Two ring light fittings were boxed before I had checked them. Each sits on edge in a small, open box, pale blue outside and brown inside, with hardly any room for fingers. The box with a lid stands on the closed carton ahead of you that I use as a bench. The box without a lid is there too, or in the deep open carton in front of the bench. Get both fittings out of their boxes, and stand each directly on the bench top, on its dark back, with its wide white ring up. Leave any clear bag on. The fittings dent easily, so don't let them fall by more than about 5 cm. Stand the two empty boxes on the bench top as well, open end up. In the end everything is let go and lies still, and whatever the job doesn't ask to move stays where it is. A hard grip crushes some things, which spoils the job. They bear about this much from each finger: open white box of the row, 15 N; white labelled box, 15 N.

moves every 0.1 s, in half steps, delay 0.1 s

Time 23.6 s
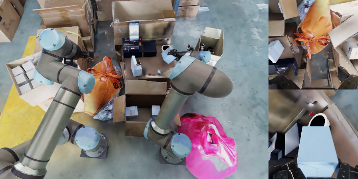C560 R574741462456567560577563487066 L433669395504587549400500506088

R522532489540486420500
R517534492533490434500
R506532497520496456500
R500528498514498468500
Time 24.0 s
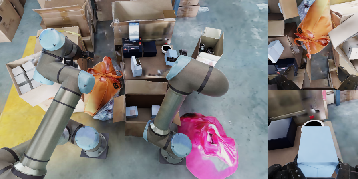C560 R578747460483565574598519506066 L433669395504587549400500506088

R498526498509500479500
R498526498508498481500
R498520498506500487500
R500514500503500490500
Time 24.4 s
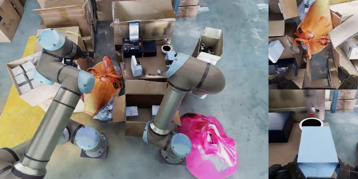C560 R578751460492562578600504507066 L433669395504587549400500506088

R500508500501500494523
R500504500500500498523
R500500500500500500521
R500500500500500500507
